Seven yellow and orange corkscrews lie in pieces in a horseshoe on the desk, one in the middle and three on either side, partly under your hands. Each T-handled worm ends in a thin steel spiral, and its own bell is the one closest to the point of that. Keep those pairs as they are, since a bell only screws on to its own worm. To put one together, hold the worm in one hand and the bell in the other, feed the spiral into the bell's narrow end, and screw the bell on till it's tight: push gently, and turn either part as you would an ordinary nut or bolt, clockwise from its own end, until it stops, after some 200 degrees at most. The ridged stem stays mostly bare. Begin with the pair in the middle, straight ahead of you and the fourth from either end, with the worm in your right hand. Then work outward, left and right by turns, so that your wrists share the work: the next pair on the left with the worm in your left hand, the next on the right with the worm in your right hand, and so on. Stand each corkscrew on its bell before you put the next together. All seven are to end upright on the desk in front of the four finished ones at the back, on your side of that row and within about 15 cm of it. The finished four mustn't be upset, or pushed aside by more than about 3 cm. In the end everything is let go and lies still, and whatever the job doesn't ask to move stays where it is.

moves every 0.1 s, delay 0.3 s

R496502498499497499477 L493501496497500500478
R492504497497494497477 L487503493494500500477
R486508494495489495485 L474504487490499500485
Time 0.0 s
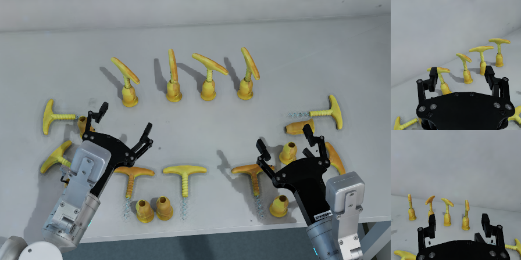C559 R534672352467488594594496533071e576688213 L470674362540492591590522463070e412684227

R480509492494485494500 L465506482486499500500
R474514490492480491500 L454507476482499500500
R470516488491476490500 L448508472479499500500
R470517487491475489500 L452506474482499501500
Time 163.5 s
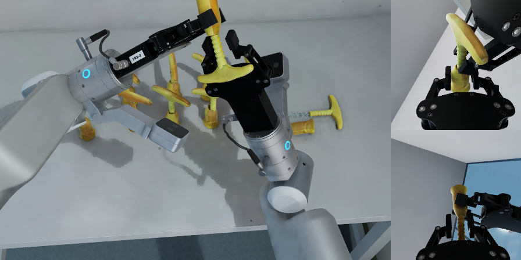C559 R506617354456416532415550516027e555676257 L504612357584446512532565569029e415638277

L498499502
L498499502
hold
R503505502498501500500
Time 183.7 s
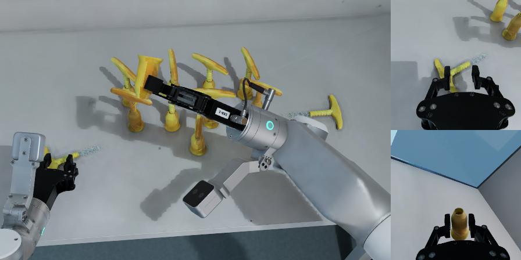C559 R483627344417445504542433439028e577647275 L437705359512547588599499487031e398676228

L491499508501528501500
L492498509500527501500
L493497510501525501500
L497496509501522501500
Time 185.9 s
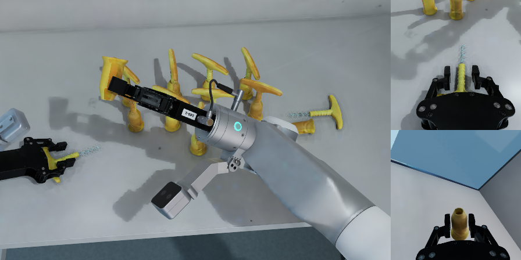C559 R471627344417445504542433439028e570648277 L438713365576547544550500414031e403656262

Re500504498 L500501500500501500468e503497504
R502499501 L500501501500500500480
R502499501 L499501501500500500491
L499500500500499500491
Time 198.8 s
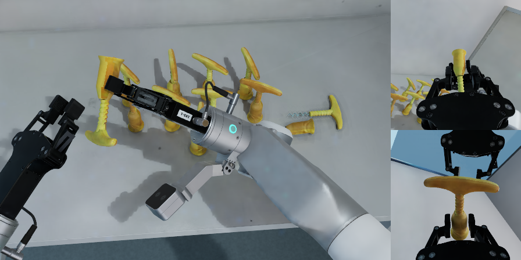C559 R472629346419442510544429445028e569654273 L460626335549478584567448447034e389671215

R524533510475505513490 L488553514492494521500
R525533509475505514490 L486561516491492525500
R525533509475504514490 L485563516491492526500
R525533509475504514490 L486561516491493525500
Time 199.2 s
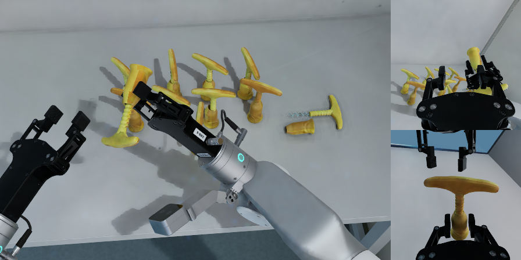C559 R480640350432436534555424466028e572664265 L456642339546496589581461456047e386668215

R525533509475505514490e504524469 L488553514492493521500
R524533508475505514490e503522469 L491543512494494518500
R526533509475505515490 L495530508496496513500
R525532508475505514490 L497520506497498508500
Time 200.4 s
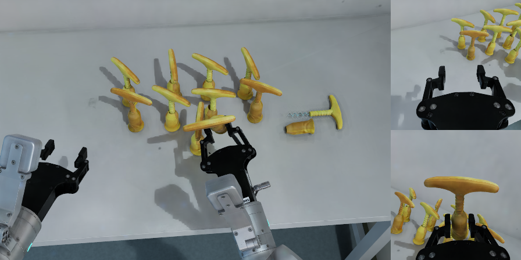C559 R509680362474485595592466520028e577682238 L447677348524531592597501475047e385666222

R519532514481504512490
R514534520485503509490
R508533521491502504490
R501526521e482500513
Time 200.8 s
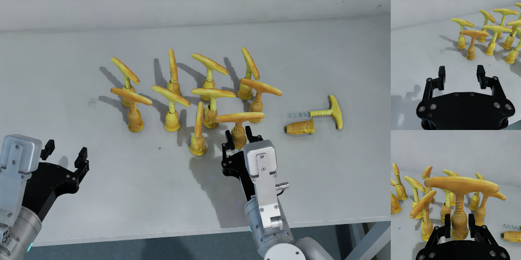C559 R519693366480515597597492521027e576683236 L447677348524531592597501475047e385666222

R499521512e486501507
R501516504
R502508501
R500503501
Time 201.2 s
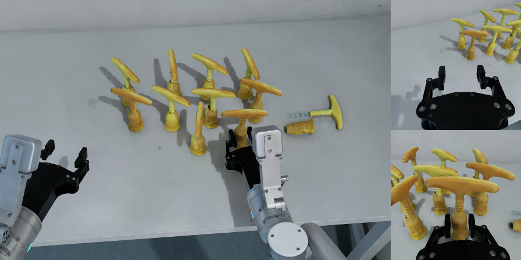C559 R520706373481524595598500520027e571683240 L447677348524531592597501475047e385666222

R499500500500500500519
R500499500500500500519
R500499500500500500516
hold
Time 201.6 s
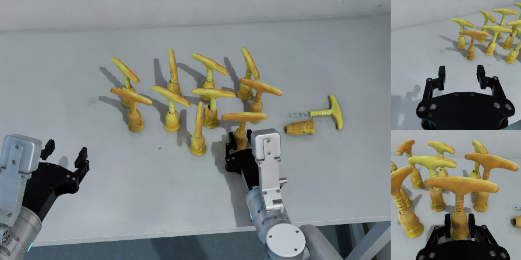C559 R521709374481524595598500519028e569683241 L447677348524531592597501475047e385666222

hold
hold
hold
hold
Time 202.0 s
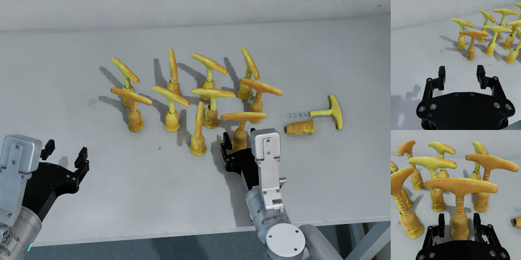C559 R521709374481524595598500519045e570683240 L447677348524531592597501475047e385666222

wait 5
R502495494
R503490488
R512485482498500500525
R521482479497501500525
R541490495494503499516
R554503511490504498500
R556502519490504498500
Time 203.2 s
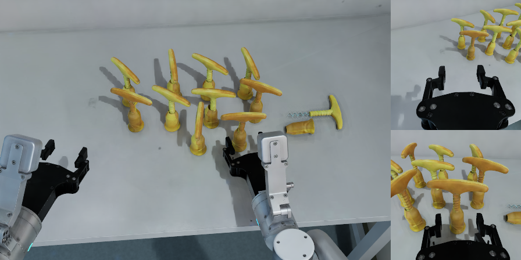C559 R524704369482526595598500519060e574684237 L447677348524531592597501475047e385666222

R548501517492504499500
R534501512495503499500
R523502509496502499500
R511501505
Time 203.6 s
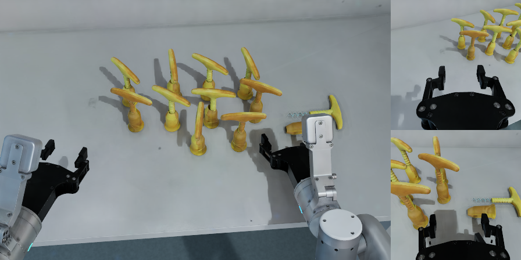C559 R546705373487540591599500514070e582680238 L447677348524531592597501475047e385666222

R504499502
hold
hold
R499507504 L504501500502503500500
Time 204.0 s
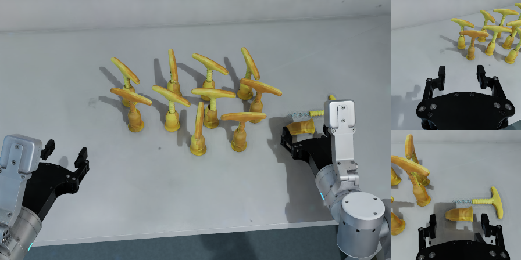C559 R552705375489544589599500512070e583678241 L447677348524531592597501475047e385666222

R499514509 L507503499503506500500
R497519515500498501500 L511509498504512500500
R496520518 L515511497505516500500
R498515516 L519515496507520501500
R496510514 L524515495509524500500
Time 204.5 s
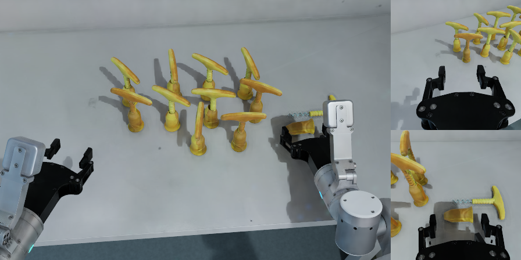C559 R552709377489544589599500512070e582678242 L451676348531527591594501467047e385665222

R497504509500500500460 L524518496509525500500
R497501503500500500460 L525517497510526500500
R498500500500499500460 L526515497510526500500
R499501500500499500460 L526514498510526500500
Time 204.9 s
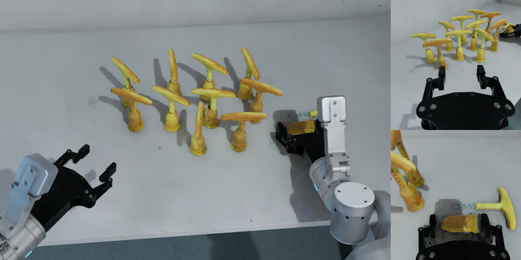C559 R551714383488544589599501513064e579677248 L461681345560516579579507439047e384663224

R499501500500500500460 L527513499510525500500
R500500500500500500460 L527513499510524499500
R499492498 L524510499508521499500
R499485496 L521509501507518500500
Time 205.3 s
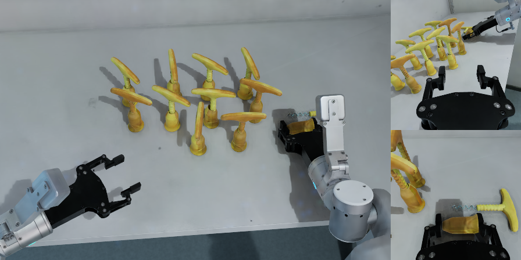C559 R551714384487544589599501513053e579676248 L473687342586506550549518415047e391667235

R493476487499498505490 L515504502505513499500
R486471477497496510490 L511502502503508499500
R473475464495492517490 L504501501502504500500
R463480455494490523490
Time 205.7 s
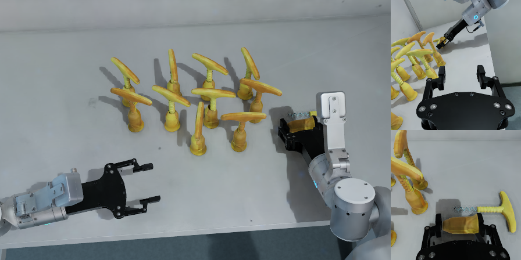C559 R550710382486544589599503515053e580677247 L482692340597501523521529407047e404669250

R460486452492489526490
R460486454492488527490 Le495495502
R460488462492488526490 Le494494503
R459490468492489526490 L497502501
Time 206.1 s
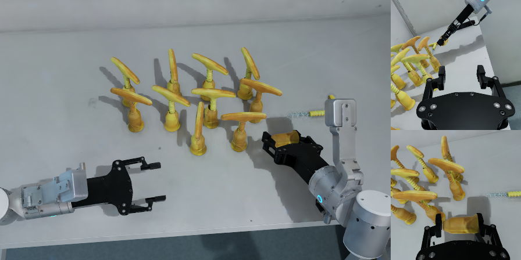C559 R534700364458544580589536527053e583680237 L484692341598501517516531406047e408668255

R458492475492489527490 L499500501
R458495480492488527490
R460498487492489526490
R459498492492489525490
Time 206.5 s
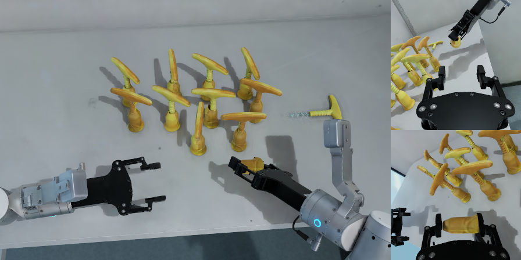C559 R516695350430530565562571534053e580683231 L484692341598501517516531406047e407667255

R464499495492490522490
R470500497494491519490 Le495493503
R479500498496494513490 Le494493503
R485501499496496509490 L499502500
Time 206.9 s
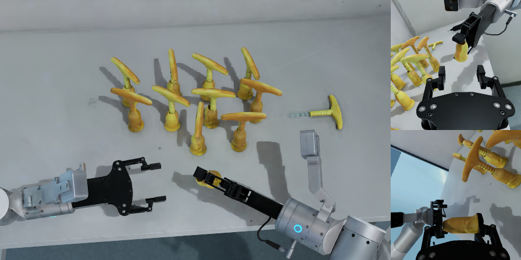C559 R499694345414507550526591532053e574685235 L484692341599500517516531406047e407666255

R492499500498498505490
R497500500
hold
hold
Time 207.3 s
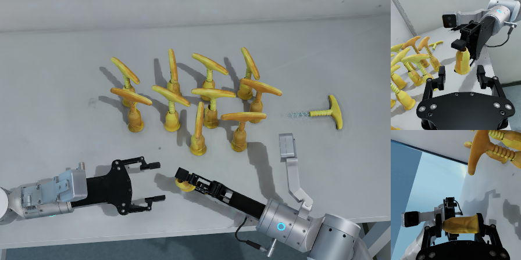C559 R493694344410497544511595529053e570684239 L484692341598501517516531406047e406665256

hold
hold
hold
hold
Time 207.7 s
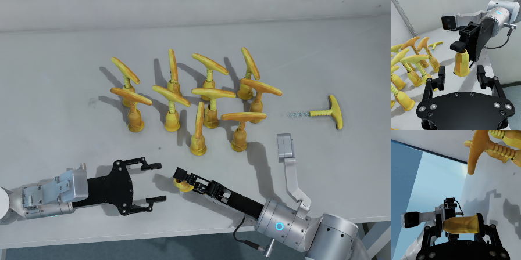C559 R493694344410497544511595529053e570684239 L484692341599500517516531406047e406665256

hold
L506500500
L513501500500500499500
L518501499
L517501499
L513501500500501499500
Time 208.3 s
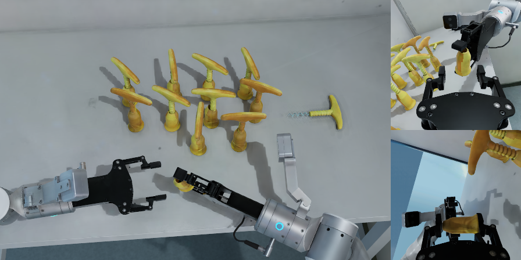C559 R493693344410497544511595529053e570684239 L485692341598500518517531406047e406665256

L511500499
L508500499
L507500500
L509500500
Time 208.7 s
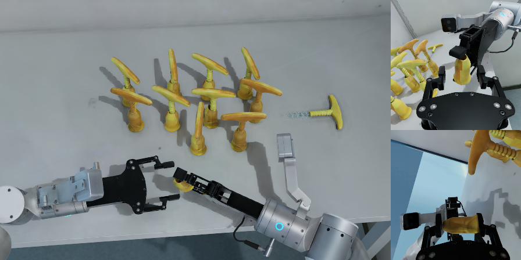C559 R493693344410497544511595529053e570684239 L490693342598499517517531406047e409666258

L509501500
L508501500e501496505
L505500500500500500460e500496504
L502500499500501501460
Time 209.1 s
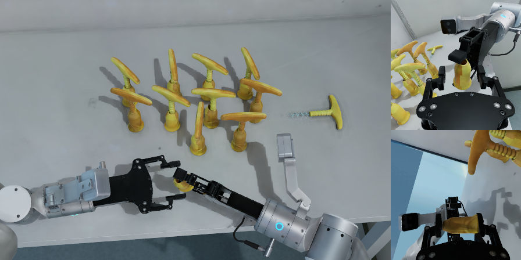C559 R493693344410497544511595529053e569684239 L493692342598499517517531406047e410666258

L500501499500501500465
L500501499500500500472
L501501499500500500472
L501501499500500500472
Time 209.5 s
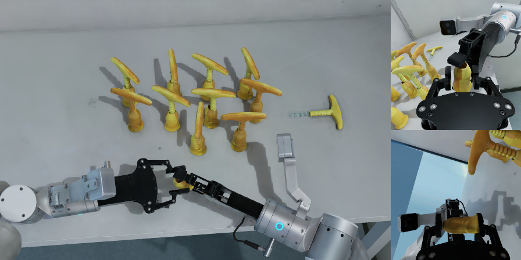C559 R493693344410497544510595529053e569684239 L494692342599498517517531406029e410665259

hold
hold
hold
hold
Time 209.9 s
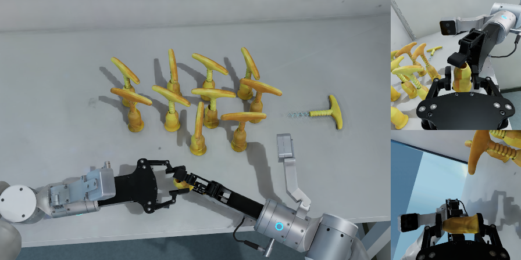C559 R493693344410497544511595529053e569684239 L494692342599498517517531406029e410665259

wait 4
R500500500500500500518 L500500500
R500500500500500500518
R500499500500500500515
L500498501
R507501497 L500498501
R515501493
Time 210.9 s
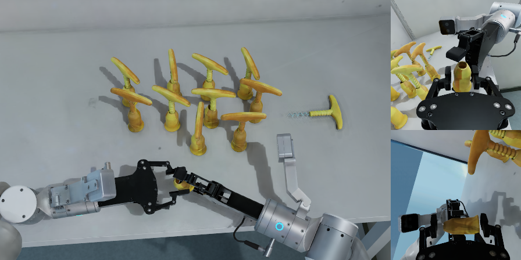C559 R493693344410497544511595529068e570684239 L494693342599499517517531406029e411665259

R527502487
R534502483
R543504498502504490462 L500494501503499500490
R547504514505508481462 L501489502507498500490
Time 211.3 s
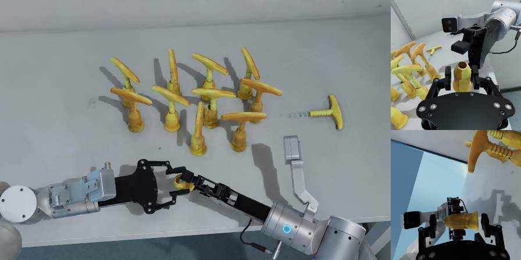C559 R497693342410497544510595529070e572684237 L494693342599498517517531406029e410665259

R549500525507511476474 L501481504513496499490
R550502530508512474493 L501475505517495499490
R550500532508512473500 L502466507523493499490
R550499532508512473500 L502460509527492499490
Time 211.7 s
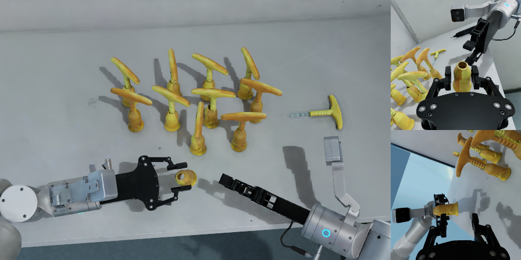C559 R515695344415511551530590531036e582682233 L495689343598497519519538409029e409664259

R549497532508512473500 L503456507528492499490
R550499532508512473500 L503455508529492498490
R548499531508512473500 L503455508529492498490
R548501531507512473500 L504455509529492498490
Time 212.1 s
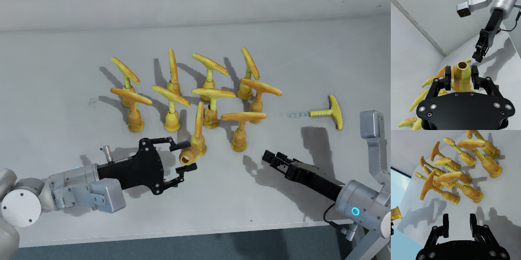C559 R536696357435535567568566531033e588678235 L497675346596488526527566430029e406664257

R546500530507511474500 L505453508529492497490
R547501530507511474500 L505453508528492497490
R538510528506509479500 L505453507529492498490
R528518526504507484500 L504452508529492498490
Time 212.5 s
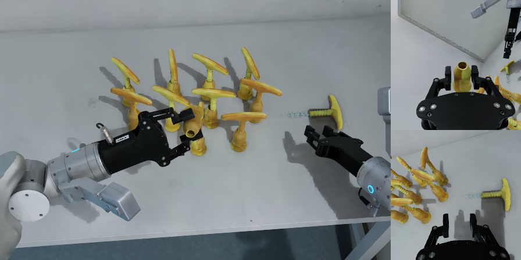C559 R557697371466547581593530522033e592674239 L498657350592475530534589469029e408664258

R513522517501504491500 L504452510529492497490
R502519511 L504453510529492498490
R499512505 L505454509528492498490e511479521
R499505501 L504454509528492498490
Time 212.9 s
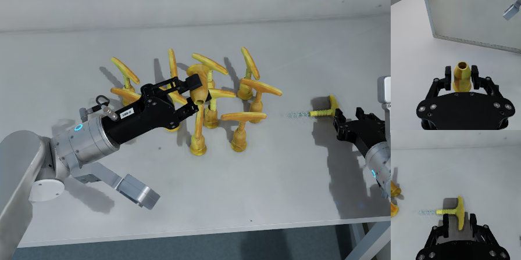C559 R572701382490546588599501511033e591671245 L500639353588461526537592513029e414664261

L505463506524494500490
L504468506520495499490
L503478505515496499490
L503484503510497500490
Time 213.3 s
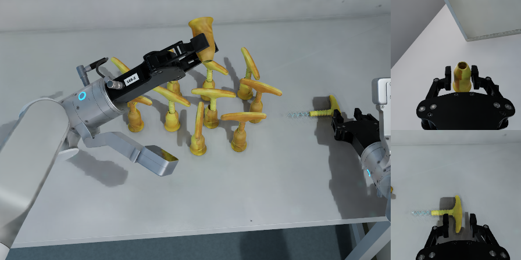C559 R572705384491547588599500510033e589671247 L502621356584450518535577553029e419657269

L502492501504499500490
L501497500
hold
hold
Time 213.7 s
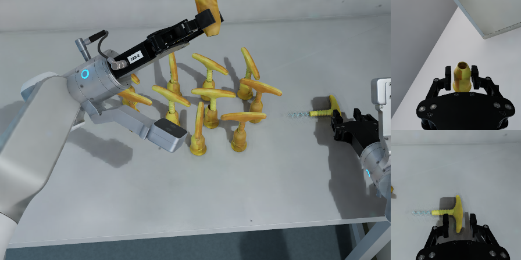C559 R572705384491547588599500510033e589671247 L503612358583446512532565568029e422651274

hold
R499504503
R499509505
R498516507
R499521509500501500500
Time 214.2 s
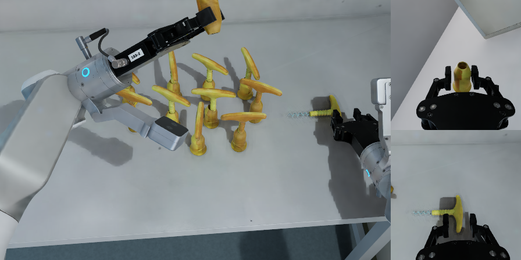C559 R572705384491547588599500510033e589671247 L503612358583446512533565568029e423651274

R499518506
R500514503
R501510501
R500508500
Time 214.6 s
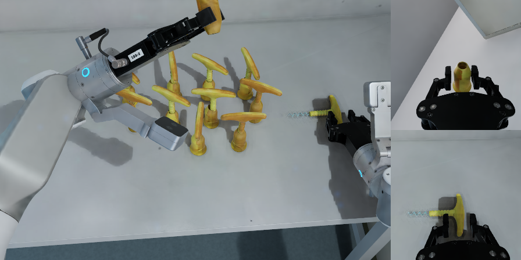C559 R571712387491546588600500510033e586671250 L503612358583446512533565568029e423651274

R500504500500500500467
R500502500500500500467
R500501500499501500480
R500501500499500500486
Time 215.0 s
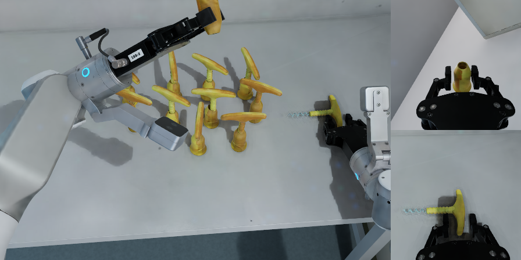C559 R571716388491546588600500510020e584672251 L503612358583446512533565568029e423651274

R500501499500500500486
R501501499500500500486
hold
hold
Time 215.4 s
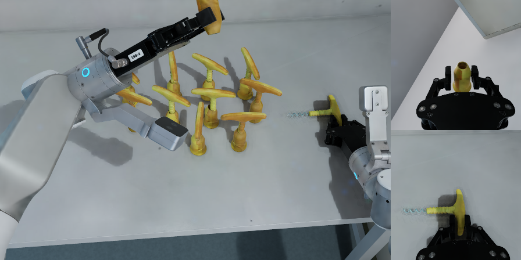C559 R571716388491547588600500510014e584671251 L503612358583446512533565568029e423651274

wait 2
R501493500
R501486500
R497474495501504500490
R494466489501507500490
R482474471501514501490
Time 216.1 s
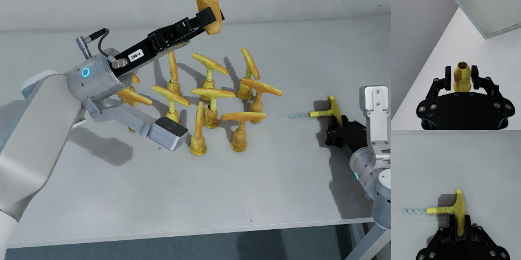C559 R571715387491548588600500510014e585672250 L503612358583446512533565568029e423651274

R476484455502522501490
R464494445501524502490
R466493444501526502490
R469499449501524502490
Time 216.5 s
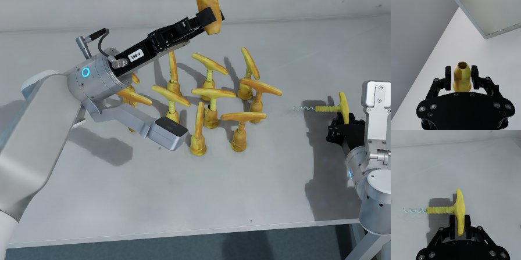C559 R569704379508547588600499491014e582677244 L503612358583446512533565568029e423651274

R471507454501521502490
R482520474500511501490
R490529493
R500525499
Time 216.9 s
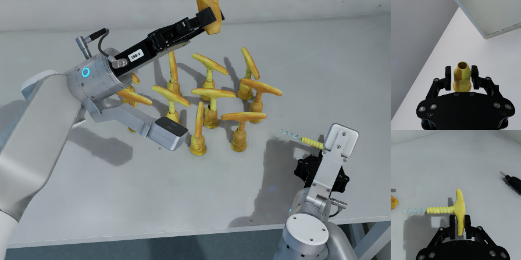C559 R558703357540546579590499456014e563688233 L503612358583446512533565568029e423651274

R500517499
R500507500
Re506499502
R499498501501500501518e505499503
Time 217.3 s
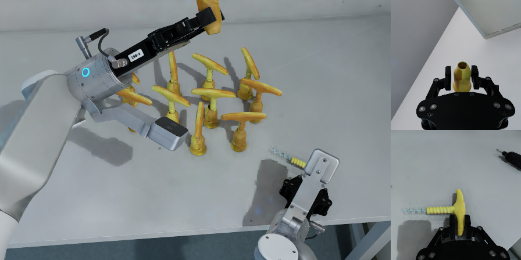C559 R555713352544547577587500451014e557689229 L503612358583446512533565568029e423651274

R500497502501500500518
R500497501501501500515
R500497501
hold
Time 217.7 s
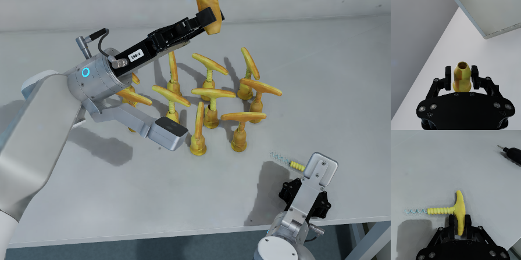C559 R555715352543547577587500451022e558689229 L503612358583446512533565568029e423651274

hold
hold
hold
hold
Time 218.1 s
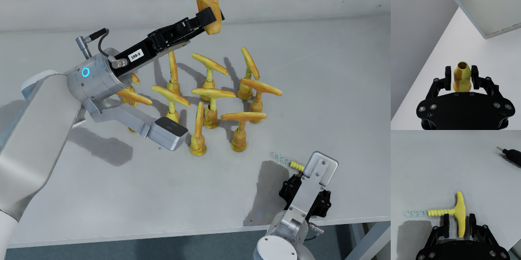C559 R555714353544547577587500450031e558689230 L503612358583446512533565568029e423651274

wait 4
R499493499
R498485497
R497478497500494500500
R497477497500489500500
R501486500501481500500
R501495504501474500500
R507500504500473498500
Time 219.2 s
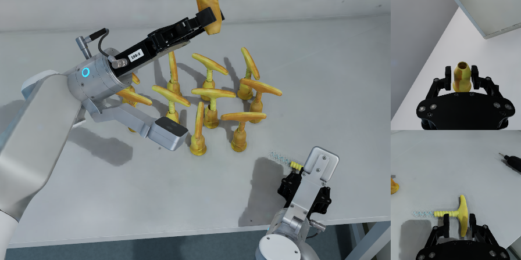C559 R553708352539547579589500455031e561689229 L503612358583446512533565568029e423651274

R506499504500472499500
R506499504500472499500
R507499505500473498500
R506499506500472498500
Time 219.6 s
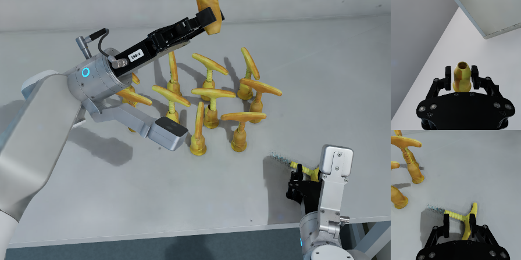C559 R551705354506547588600502492031e581684225 L503612358583446512533565568029e423651274

R505500506500472498500
R506500506500472498500
R506500506500472499500
R507500507500473499500
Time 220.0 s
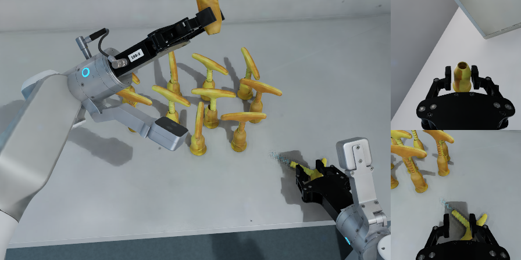C559 R551705355468546583594501535031e600673227 L503612358583446512533565568029e423651274

R506500508500474499500
R506499508501478499500
R504499507501482499500
R503500505500487499500
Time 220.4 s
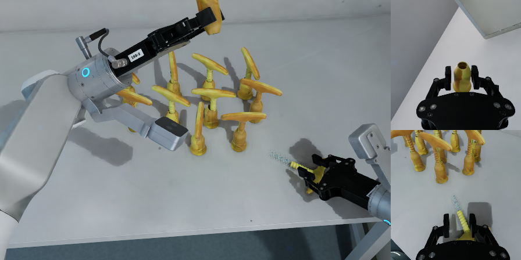C559 R551706356437546562570501571031e605663237 L503612358583446512533565568029e423651274

R502499504500491500500
R501499502500496500500
hold
hold
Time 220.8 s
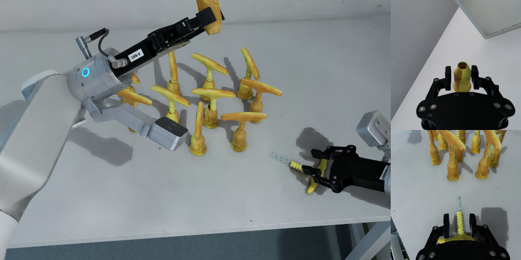C559 R552705358424546545551500586031e601659250 L503612358583446512533565568029e423651274

hold
R498506501
R496510502
R493516503499499500500
R492520504
